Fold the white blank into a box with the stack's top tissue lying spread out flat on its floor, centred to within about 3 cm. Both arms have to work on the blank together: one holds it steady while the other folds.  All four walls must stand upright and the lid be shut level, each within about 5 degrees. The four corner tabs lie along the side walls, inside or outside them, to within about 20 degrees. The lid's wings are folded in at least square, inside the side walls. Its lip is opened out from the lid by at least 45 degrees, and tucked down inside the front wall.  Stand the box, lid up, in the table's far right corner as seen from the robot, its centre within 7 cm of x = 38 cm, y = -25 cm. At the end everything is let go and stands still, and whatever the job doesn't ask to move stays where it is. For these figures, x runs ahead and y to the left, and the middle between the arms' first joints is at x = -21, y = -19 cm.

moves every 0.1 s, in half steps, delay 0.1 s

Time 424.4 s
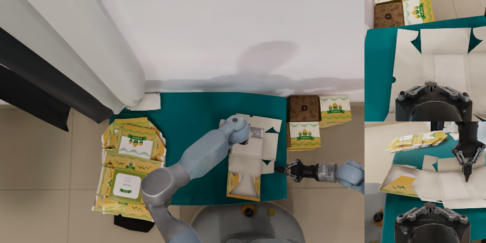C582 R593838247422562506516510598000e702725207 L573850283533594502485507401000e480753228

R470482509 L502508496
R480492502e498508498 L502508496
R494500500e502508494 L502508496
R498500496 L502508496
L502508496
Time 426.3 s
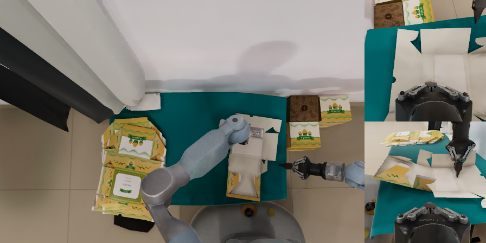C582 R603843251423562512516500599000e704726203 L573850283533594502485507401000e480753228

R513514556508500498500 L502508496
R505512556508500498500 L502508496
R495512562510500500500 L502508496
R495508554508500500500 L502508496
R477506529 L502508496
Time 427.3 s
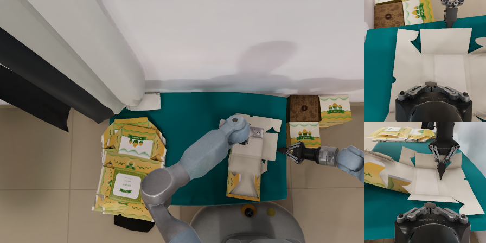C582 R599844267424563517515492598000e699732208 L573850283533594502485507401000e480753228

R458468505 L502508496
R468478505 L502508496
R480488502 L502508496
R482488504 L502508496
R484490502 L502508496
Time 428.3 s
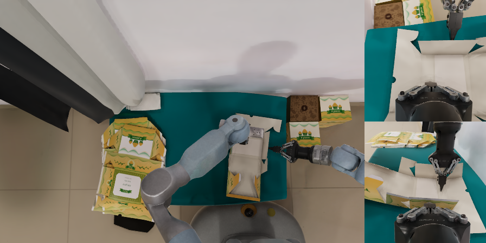C582 R590839268424562517515492599000e698731210 L573850283533594502485507401000e480753228

R494496502 L502508496
R496496502 L502508496
R496496502 L500508496
R498496502 L500508496
R498496502 L502508496
R498496502 L502508496
L500508496
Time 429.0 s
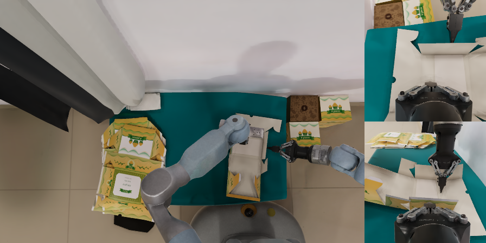C582 R590839269423562517515492599000e698731210 L573850283533594502485508401000e480753228

L500508496
L502508496
L502508496
R528510495 L500508496
R558518491 L500508496
R568526490 L502508496
R566530496 L502508496
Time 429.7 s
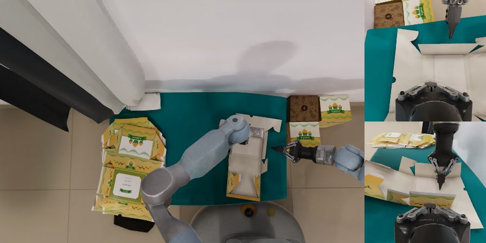C582 R597840268423561517515492598000e700731208 L573850283533594502485508401000e480753228

R566530504 L500508496
R564530509e508512482 L500508496
R551530529e496520496 L502508496
R537526553 L502508496
R531522555 L500508496
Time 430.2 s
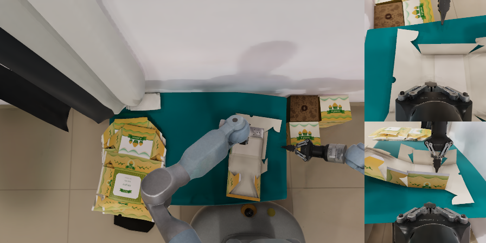C582 R608845271423562516515492599000e700733206 L573850283533594502485508401000e480753228

R527522557 L500508496
R519522564 L502508496
R513518562 L502508496
R511514564e471528523 L500508496
R508510570e467532525 L500508496
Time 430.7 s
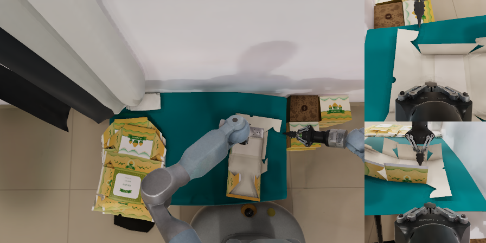C582 R611849286423562516515492599000e693738214 L573850283533594502485508401000e480753228

R501504562 L502508496
R487506534 L502508496
R468506513 L500508496
R468490501 L500508496
R482476494 L502508496
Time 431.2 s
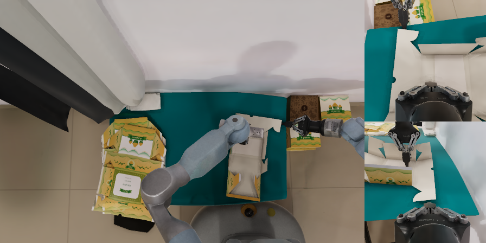C582 R606849295423562517515492598000e688742218 L573850283533594502485508401000e480753228

R490466492 L502508496
R482460490 L500508496
R470456489 L500508496
R466458491e516490486 L500508496
R462466493e508498490 L502508496
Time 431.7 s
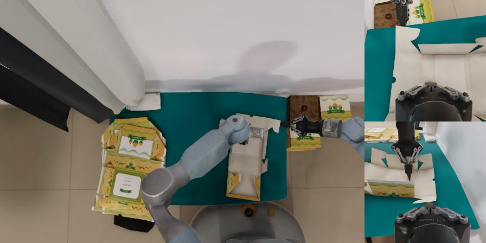C582 R601840294424562517516492598000e691738217 L573850283533594502485508401000e480753228

R456472495 L502508496
R468486495 L500508496
R480492498 L500508496
R494500500 L500508496
L502508496
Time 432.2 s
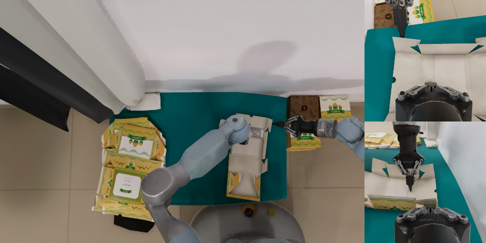C582 R595836294423562517515492598000e691738217 L573850283533594502485508401000e480753228

R522512501 L502508496
R544524503 L500508496
R542542511488502502500 L500508496
R526548517476502505500 L500508496
R509548526472502507500 L500508496
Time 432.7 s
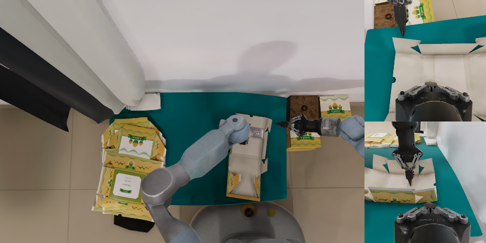C582 R600840294422561513515498599000e689740218 L573850283533594502485508401000e480753228

R511546530472502507500 L500508496
R499544524472504507500 L500508496
R486538520472504507500e411558532 L500508496
R470524515482502502500e434540520 L500508496
R462514517494504500500 L500508496
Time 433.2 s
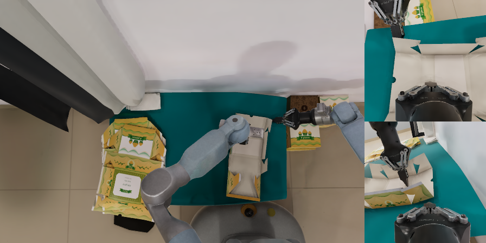C582 R594849299417556498514525596000e671751228 L573850283533594502485508401000e480753228

R476498509 L502508496
R486488500 L500508496
R494472490 L500508496
R490460480 L500508496
R483458468 L500508496
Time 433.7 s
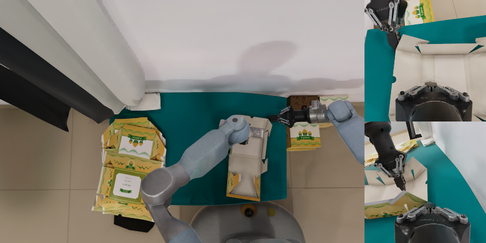C582 R591845299417556500516525596000e672751228 L573850283533594502485508401000e480753228

R479462462 L500508496
R483476462 L500508496
R489486468 L500508496
R495494474 L500508496
R498496480 L500508496
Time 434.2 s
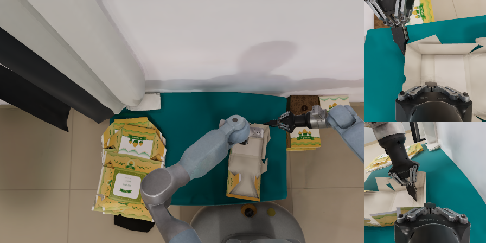C582 R587839293417556499515525596000e680747224 L573850283533594502485508401000e480753228

R500498484 L500508496
R500498484 L500508496
R500502484 L500508496
R500504484 L500508496
R500504486 L500508496
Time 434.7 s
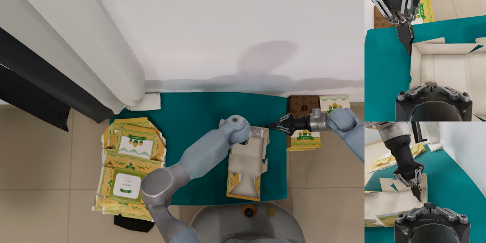C582 R586837290417556499515524596000e682745222 L573850283533594502485508401000e480753228

R502506490 L500508496
R504506494 L500508496
R504508494 L500508496
R504508494e502508492 L500508496
R504508494 L500508496
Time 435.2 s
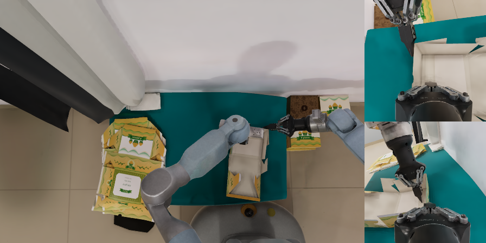C582 R586837289417556499515524596000e683745222 L573850283533594502485508401000e480753228

L500508496
L500508496
L500508496
R524496505 L500508496
R546492511 L500508496
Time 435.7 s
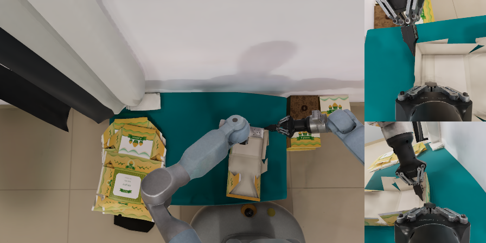C582 R587838288417556498514525596000e684746220 L573850283533594502485508401000e480753228

R562496493508502498500 L500508496
R557498469516502498500 L500508496
R539502453512500498500 L500508496
R513506438512498498500 L500508496
R498508428514498498500 L500508496
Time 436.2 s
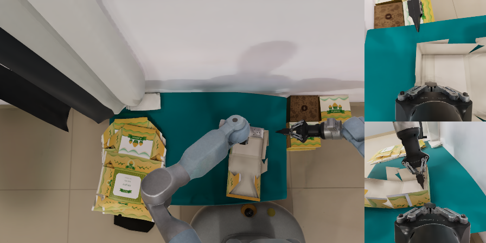C582 R600837283419558506517514598000e693742211 L573850283533594502485508401000e480753228

R496510426510496500500e535502445 L500508496
R488510426512496500500e529504447 L500508496
R486506432516500500500 L500508496
R484506430512498500500 L500508496
R480510428510498500500 L500508496
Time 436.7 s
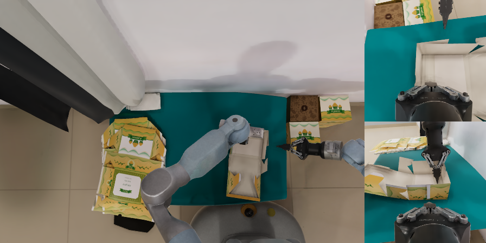C582 R600840266420559512516502599000e701740199 L573850283533594502485508401000e480753228

R482512426514498500500 L500508496
R484514428512498500500 L500508496
R478516430510498500500 L500508496
R474518431514498498500e509512462 L500508496
R476520433512498498500e507514464 L500508496
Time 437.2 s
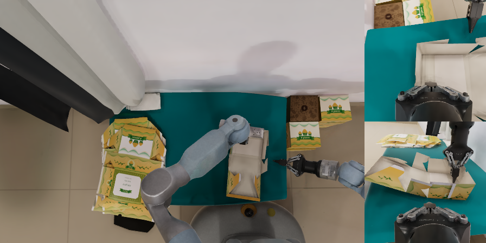C582 R596844251421558519515489598000e704740192 L573850283533594502485508401000e480753228

R463522449512500500500 L500508496
R451528465516500500500 L500508496
R453526467510498500500 L500508496
R454514481 L500508496
R448502503 L500508496
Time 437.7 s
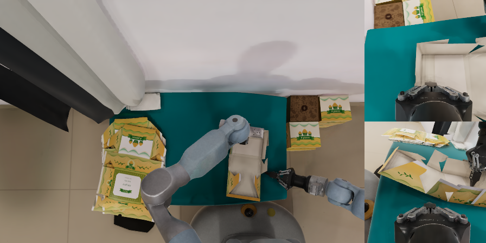C582 R588850243422557524515480597000e703745189 L573850283533594502485508401000e480753228

R456488503 L500508496
R480480504 L500508496
R490466516 L500508496
R491454524e506492494 L500508496
R489450536e504494496 L500508496
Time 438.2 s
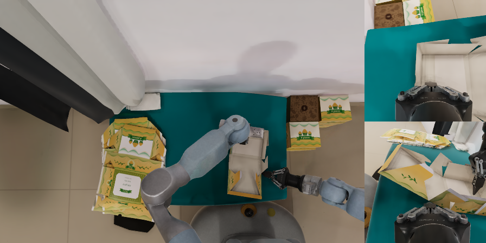C582 R583846245422558524515480597000e702746190 L573850284533594503485508401000e480753228

R489454538 L500508496
R493468532 L500508496
R497478528 L500508496
R497484522 L500508496
R496486520 L500508496
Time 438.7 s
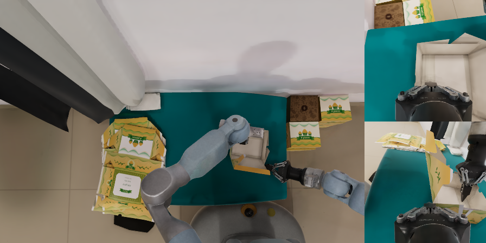C582 R582840251422558524515480597000e703745191 L573850284533594503485508401000e480753228

R496488518 L500508496
R494488516 L500508496
R494488518 L500508496
R494490518 L500508496
R494490516 L500508496
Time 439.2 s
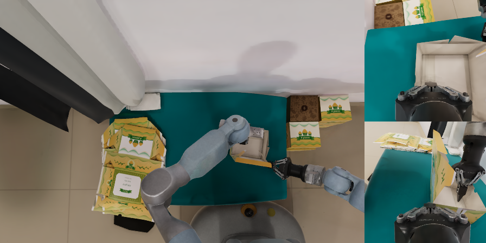C582 R583839254422558524515480597000e703745191 L573850284533594503485508401000e480753228

R494492510 L500508496
R492492508 L500508496
R492492506 L500508496
R492492506 L500508496
R492492506 L500508496
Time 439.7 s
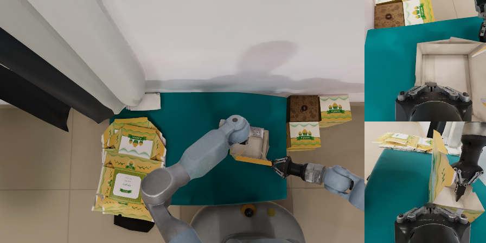C582 R583839255422558524515480597000e702745192 L573850284533594503485508401000e480753228

R492492504 L500508496
R494492502 L500508496
R494492502 L500508496
R492484494 L500508496
R492478484 L500508496
R477448477506500502500 L500484496
R463422475510500500500 L500460494
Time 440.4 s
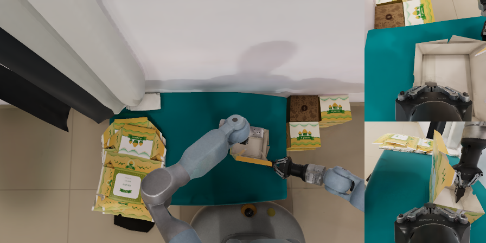C582 R581834254422557526516478596000e704743191 L573849284533594502486508401000e479751228

R459408477512500500500 L488422498
R470412485514500498500 L480396506
R474414489514500498500 L454398511
R476412491512500498500e510488480 L434412504
R486446492508500498500e506498482 L422442500
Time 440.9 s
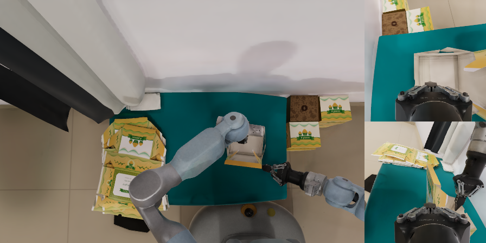C582 R573811251423555533516467593000e706738188 L564829283532595502485507401000e471743226

R496484492 L432460500
R506508496 L434472496
R508508500 L460482499
R513504530 L468490493500486498540
R517500558 L464496481498474494540
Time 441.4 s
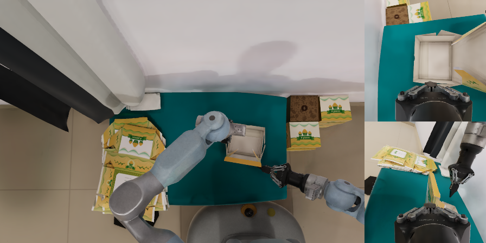C582 R572809251423554533515466593000e707738187 L551823283533595503487507401004e460737219

R515498562 L460500481498476496540
R515506558 L461502477500474494540
R513514560 L459500471500466492540
R518524572 L455512453498462492530
R518532570 L471516443498464494515
